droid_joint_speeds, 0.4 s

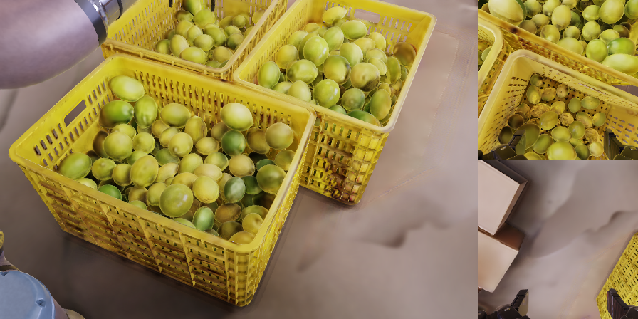R joints 45 -126 111 -95 -70 -42, 378 -451 421, 47 1 -88, -1 100 0, 87. L joints 72 -63 54 -75 -87 -31, 671 326 346, -6 7 -100, -24 97 9, 87. Camera -121 9 828, 63 16 -76, 26 -97 1

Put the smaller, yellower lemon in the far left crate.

[0.00, 0.00, 0.00, 0.00, 0.00, 0.00, 0.00, 0.00, 0.00, 0.00, 0.00, 0.00, 0.00, 0.00]
